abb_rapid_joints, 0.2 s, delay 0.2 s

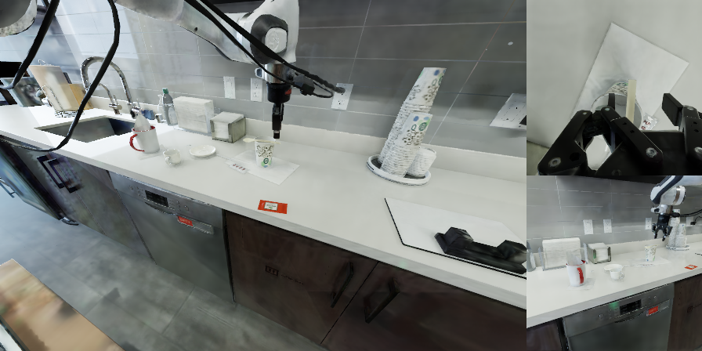R joints -23 39 3 -64 3 114 -127, 746 -264 164, 18 1 -98, -95 -26 -18, 62. Camera 162 -456 359, 78 32 -53, 40 -91 4
MoveAbsJ [-22.8,39.0,3.2,-63.6,3.1,113.9,-127.1], vmax, fine, tool0;
g_MoveTo 61.5;

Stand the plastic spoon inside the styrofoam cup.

MoveAbsJ [-24.6,41.5,4.7,-61.7,5.4,113.9,-130.7], vmax, fine, tool0;
g_MoveTo 61.8;
